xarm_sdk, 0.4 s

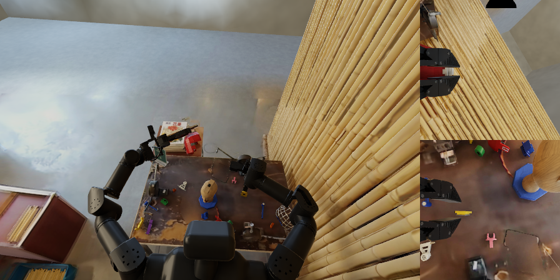R 515 -219 128, -1 4 -100, 96 -27 -2, 33. L 664 134 453, 50 -86 7, -47 -21 86, 17. Camera -99 -3 1261, 66 1 -75, 5 -100 2
right.set_servo_cartesian([514.5, -219.4, 127.5, -178.7, -1.9, 74.1])
right.set_gripper_position(259)
left.set_servo_cartesian([663.6, 134.3, 452.7, 85.4, -30.6, 32.5])
left.set_gripper_position(135)

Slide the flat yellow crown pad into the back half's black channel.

right.set_servo_cartesian([516.7, -226.0, 113.1, -179.3, -1.1, 73.5])
right.set_gripper_position(258)
left.set_servo_cartesian([663.5, 134.4, 452.7, 85.4, -30.6, 32.5])
left.set_gripper_position(0)
